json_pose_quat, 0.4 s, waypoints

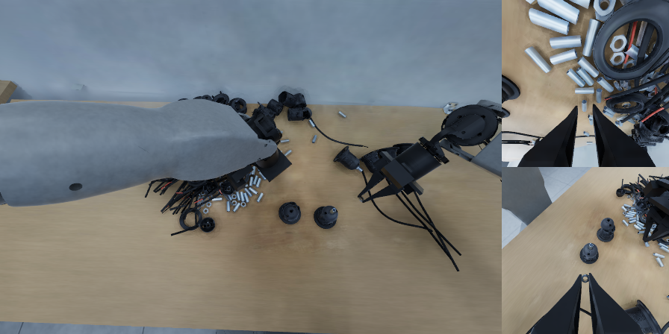R 416 -111 94, -41 57 -71, 81 58 -1, 11. L 504 92 23, 16 -19 -97, 76 65 -1, 24. Base. Head 0 62. Camera 247 122 573, 42 4 -91, 8 -100 -1
{"right": {"position": [0.416, -0.111, 0.094], "rotation": [0.339, -0.426, -0.821, -0.168], "gripper": 0.011}, "left": {"position": [0.504, 0.092, 0.023], "rotation": [0.113, 0.416, 0.901, -0.055], "gripper": 0.024}, "base": [0.000, 0.000, 0.000], "head": [0.000, 1.089]}

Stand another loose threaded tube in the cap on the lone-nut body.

{"right": {"gripper": 0.000}, "left": {"position": [0.506, 0.091, 0.013], "rotation": [0.114, 0.418, 0.900, -0.054]}, "head": [0.000, 1.090]}
